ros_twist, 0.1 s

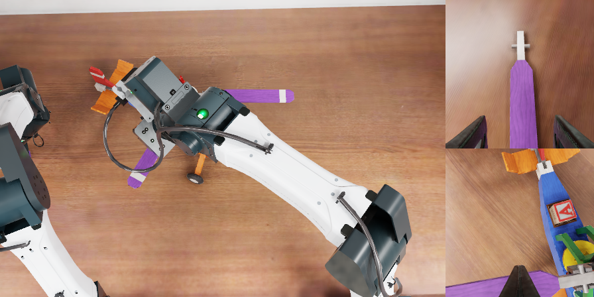R 336 139 224, 38 43 -82, 75 -66 0, 0. L 347 518 53, -22 73 -64, 96 29 1, 50. Camera 24 20 904, 36 0 -93, -3 -100 -1

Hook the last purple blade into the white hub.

right_twist: {linear: {x: 0.000, y: 0.000, z: 0.000}, angular: {x: 0.00, y: 0.00, z: 0.00}}
right_gripper: {position: 0.000}
left_twist: {linear: {x: 0.000, y: 0.000, z: 0.000}, angular: {x: 0.00, y: 0.00, z: 0.00}}
left_gripper: {position: 0.050}
